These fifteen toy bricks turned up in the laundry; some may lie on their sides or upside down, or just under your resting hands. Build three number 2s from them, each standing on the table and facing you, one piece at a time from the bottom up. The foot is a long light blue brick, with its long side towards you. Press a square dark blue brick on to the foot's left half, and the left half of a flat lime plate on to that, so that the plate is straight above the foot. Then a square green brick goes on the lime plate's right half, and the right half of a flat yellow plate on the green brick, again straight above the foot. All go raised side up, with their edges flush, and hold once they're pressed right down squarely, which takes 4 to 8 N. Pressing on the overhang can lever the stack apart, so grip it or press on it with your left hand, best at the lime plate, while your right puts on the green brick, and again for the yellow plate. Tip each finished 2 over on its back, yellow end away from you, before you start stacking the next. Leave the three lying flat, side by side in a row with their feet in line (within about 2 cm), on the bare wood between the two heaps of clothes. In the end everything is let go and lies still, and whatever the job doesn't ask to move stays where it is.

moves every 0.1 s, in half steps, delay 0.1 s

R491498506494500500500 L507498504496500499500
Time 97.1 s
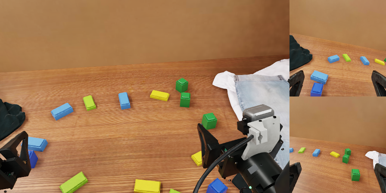C542 R537583329472501596596499528093 L428587324501508600597476501093

R484498510489500503500 L514494509490502498500
R474492517469500505500 L525488517470504495500
R471472522455504508500 L528466520460502494500
R467456527441510508500 L531454526445502495500
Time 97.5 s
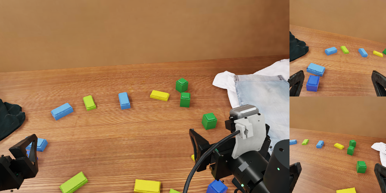C542 R533588331469518593595502531093 L433591326505523597597475500093

R466456531432514508500 L531456529436500498500
R464458535429520502500 L534458534432500505500
R461458541431522498500 L538458536435500511500
R456460543438524488500 L538464539440502516500
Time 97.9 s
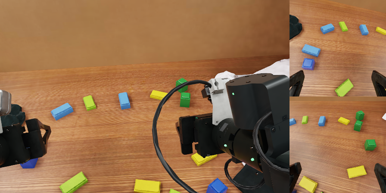C542 R527588333474562574596511524093 L439589328509564576598479507093

R454464545444524482500 L538468541446502522500
R456470543459522481500 L534474540457502522500
R459472546473520481500 L532474541472502520500
R464476538489514489500 L524476536489498514500
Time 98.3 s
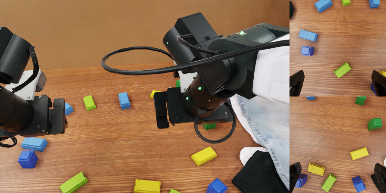C542 R520589337491589544599504512093 L446588332502589545600494507093

R470478535500510494500 L521480530498498510500
R483476525507506499500 L511482520503496506500
R491476520508504500500 L504482516504496504500
R496478516508504500500 L498484513504496504500
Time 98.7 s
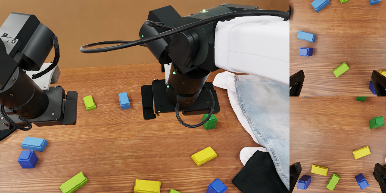C542 R516589340496592539600501508093 L450588335499591541600498507093

R494478514508502500500 L500486511
R494478514508502500500 L500486511
R494478514507502499500 L501486510
R497484511 L500488508
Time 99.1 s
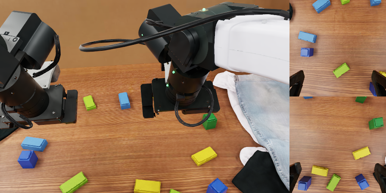C542 R515588341496591540600501507093 L450587335498591541600499507093

R499492507 L500494506
hold
hold
hold
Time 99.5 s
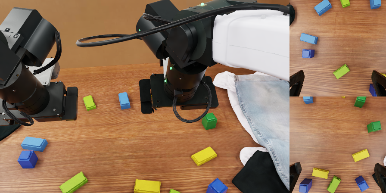C542 R515586342497591542600500507093 L449586336496591542600500508093

hold
R512490480501500501500 L486500511
R522480462503500503500 L470500521500500497500
R533468440 L444492543494508497500
R543468424501500501500 L427482560489516497500
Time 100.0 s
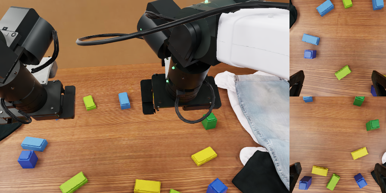C542 R516584339497591542600500507093 L446586338495591542600500510093

R535484435 L417502564473528498500
R524498456 L415530559459538498500
R516510473 L423580539445546495500
R513514482 L433612523438548494500
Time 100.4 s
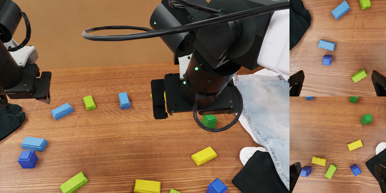C542 R520578331496590543600501507093 L430587349495597525600504504093

R510514485 L447624518451542492500
R509514486 L452622525465536493500
R510514487 L466606517483524491500
R510514487 L477592517496516493500
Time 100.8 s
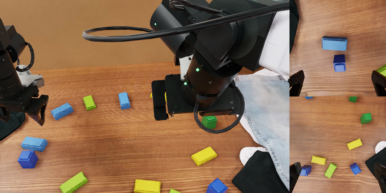C542 R521578330496590543600501507093 L420608352497600495599502486093

R507512490 L490570501499508493500
R506506494 L497562483493504493500
R503504497 L499546479493502493500
L499530482493502493500
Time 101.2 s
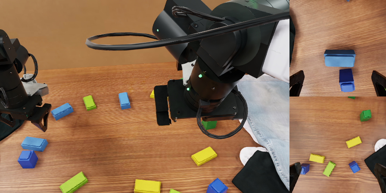C542 R522580329497591542600500507093 L418616355497600497598502481093

L499522482493500493500
L499520484494500494500
L499520484494500494500
L497520483494500494500
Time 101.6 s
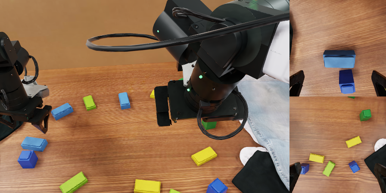C542 R522580329497591542600500507093 L418617355497600497598502481093

L499518487496500493500
L500512492497500494500
L503506497
L504502499
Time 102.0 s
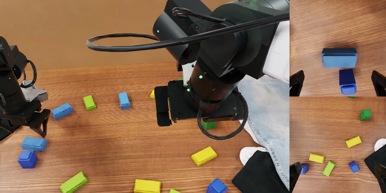C542 R522580329497591542600500507093 L418619353500600495598499481093

hold
hold
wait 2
L500514497
L501528493500500497500
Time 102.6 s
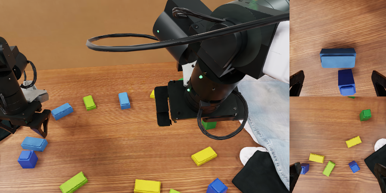C542 R522580329497591542600500507093 L418620353500600495598499481093

L503546492501498499500
L503556494506498500500
L500548494
L500534492503498500500
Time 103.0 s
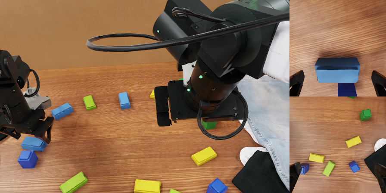C542 R522580329497591542600500507093 L418628353501600498598499481093

L499516499
hold
L499496501500498500490
L499498501500498500490
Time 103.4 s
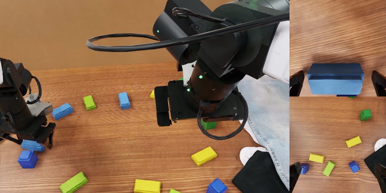C542 R522580329497591542600500507093 L419631352501600499598499481091

L499498501500498500487
L499498501500498500492
L499498501500500500486
L496498501501500501489
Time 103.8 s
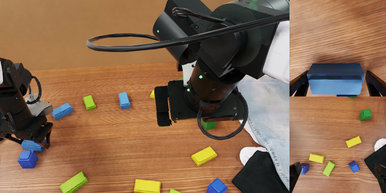C542 R522580329497591542600500507093 L419631352501600499598499481074

L499500501501500501480
L499500501501500501484
L499466507506500500490
L498432516511500500491
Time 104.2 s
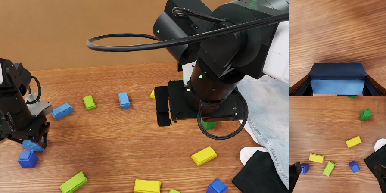C542 R522580329497591542600500507093 L418631352501600499598499481061

L524414519511498500491
L551398526517498500490
L596404526517492500490
L638420518516490499490
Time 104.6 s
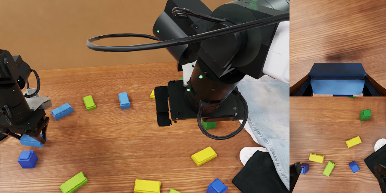C542 R522580329497591542600500507093 L422624352501600498598499482061

L661452510507482499490
L665474503501476499490
L665480506503470497490
L665490503501468499490
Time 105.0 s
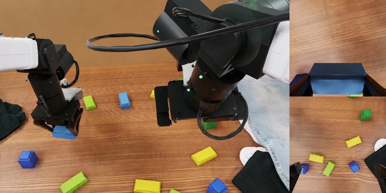C542 R522580329497591542600500507093 L448618352501600500599499485061

L665498497499468499490
L668500497501468499490
L661506499503470497490
L651510497501472499490
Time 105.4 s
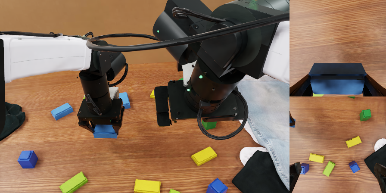C542 R522580329497591542600500507093 L475619352501600500600499495061

L626520500501476499490
L607530504503480497490
L561540502503486500490
L524548499500490503490
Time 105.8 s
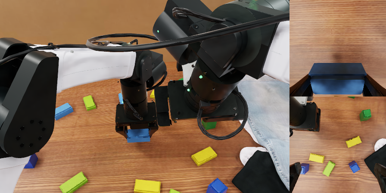C542 R522580329497591542600500507093 L495624351502600499600498505061

L506540503501494501490
L494536500
L494526494
L496518493
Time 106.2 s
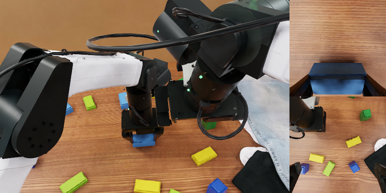C542 R522580329497591542600500507093 L497630352503600500600497508061

L497512494
L497510497
L497510497
L499510496
L497508497
L497506497
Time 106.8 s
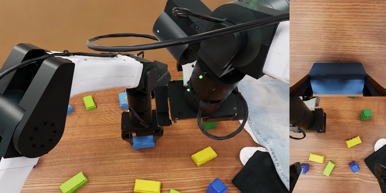C542 R522580329497591542600500507093 L497631351502600499600498508061

hold
hold
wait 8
L500500500500500500533
L500496500500500500533
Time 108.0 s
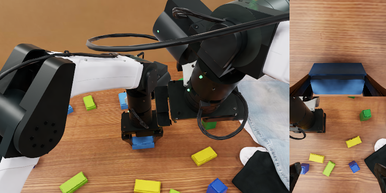C542 R522580329497591542600500507093 L497631351502600499600498508067

L506484503501500496519
L507474504503500494500
L511446509506500492500
L514420511509500489500
L513384516510500487500
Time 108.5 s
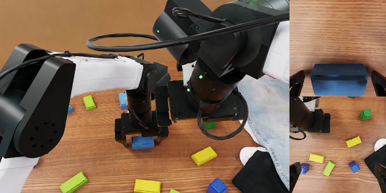C542 R522580329497591542600500507093 L496631351501600499600499508093

L511350520511500486500
L488342528519502485500
L457350531523506486500
R482504498499500499500 L412380533526512489500
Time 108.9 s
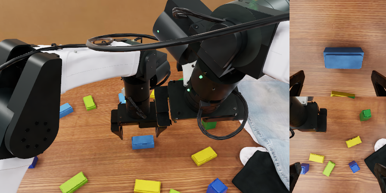C542 R522580329497591542600500507093 L494620351500600499600500508093

R466508497494500497500 L379412534530520493500
R435518477483504497494 L360446528528526497500
R413522462475508497494 L353462524527532499500
R394524452466514497482 L358470518524532499500
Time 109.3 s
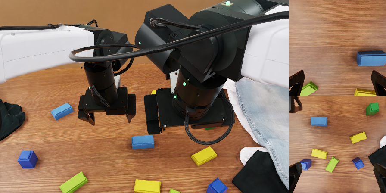C542 R516583325499594535600498509089 L473612355502600510600498503093

R387532448459520498485 L367470516521532499500
R392548444456524501490 L395476513516528499500
R397558438456524504500 L418482510510526499500
R413580443459522504500 L455484508506522497500
